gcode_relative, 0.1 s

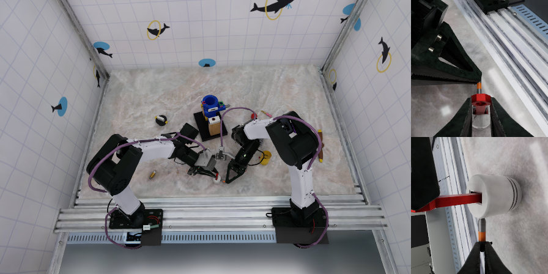R 139 -49 33, -66 54 -52, 49 -20 -85, 5. L 155 6 72, -38 -77 -51, -90 43 2, 15. Camera -174 2 945, 49 4 -87, 0 -100 -4

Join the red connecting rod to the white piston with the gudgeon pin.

T1 G91 G1 X-0.3 Y0.0 Z-0.2 A-0.2 B0.0 C0.0 S0.0
T2 G91 G1 X0.0 Y0.0 Z0.0 A0.0 B0.0 C0.0 S8.5
